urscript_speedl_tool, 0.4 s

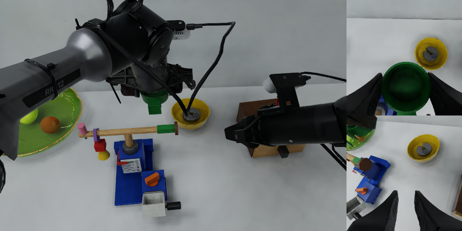R 108 418 359, -60 64 48, 78 35 51, 22. L -47 378 438, -1 87 50, 100 0 4, 58. Camera 540, -2 72 69, 100 3 0

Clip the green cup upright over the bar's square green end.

speedl(in_tool([0.000, 0.000, 0.000, 0.00, 0.00, 0.00]), a=5) # right
rq_move(194) # right
speedl(in_tool([-0.025, 0.027, -0.014, -0.02, 0.00, 0.01]), a=5) # left
rq_move(132) # left
